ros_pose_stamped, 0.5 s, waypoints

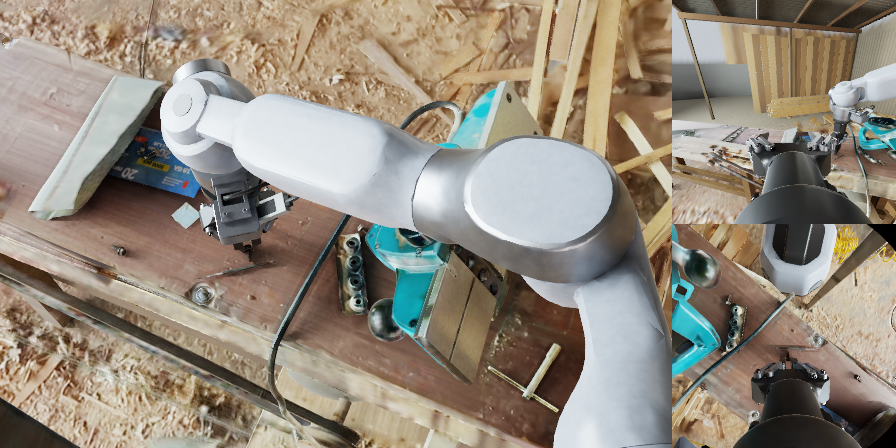R 557 45 11, 0 0 -100, -18 98 0, 11. L 420 330 258, 93 -26 -25, -26 -96 0, 90. Camera 121 -26 941, 44 -4 -90, -10 -100 0
right_pose: {position: {x: 0.5570, y: 0.0451, z: 0.0111}, orientation: {x: -0.092, y: 0.996, z: 0.000, w: 0.001}}
right_gripper: {position: 0.0106}
left_pose: {position: {x: 0.4198, y: 0.3298, z: 0.2584}, orientation: {x: 0.784, y: -0.106, z: 0.606, w: 0.081}}
left_gripper: {position: 0.0898}

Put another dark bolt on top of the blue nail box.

right_pose: {position: {x: 0.5735, y: 0.0536, z: 0.0540}, orientation: {x: -0.087, y: 0.996, z: 0.009, w: 0.012}}
right_gripper: {position: 0.0000}
